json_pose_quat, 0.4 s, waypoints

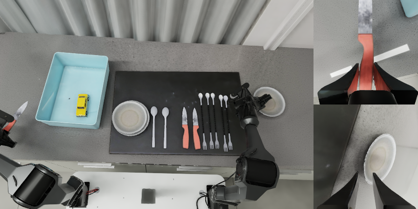R 363 -452 51, 29 -57 -77, 33 -69 64, 24. L 194 553 104, 31 19 -93, -41 -86 -31, 24. Camera 0 -1 921, 38 -2 -93, 3 -100 3
{"right": {"position": [0.363, -0.452, 0.051], "rotation": [0.332, 0.916, 0.211, 0.082], "gripper": 0.024}, "left": {"position": [0.194, 0.553, 0.104], "rotation": [0.131, -0.955, 0.232, -0.129], "gripper": 0.024}}

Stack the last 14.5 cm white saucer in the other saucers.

{"right": {"position": [0.364, -0.474, 0.022], "rotation": [0.335, 0.916, 0.211, 0.068], "gripper": 0.025}, "left": {"position": [0.198, 0.453, 0.158], "rotation": [0.170, -0.951, 0.158, -0.204], "gripper": 0.000}}
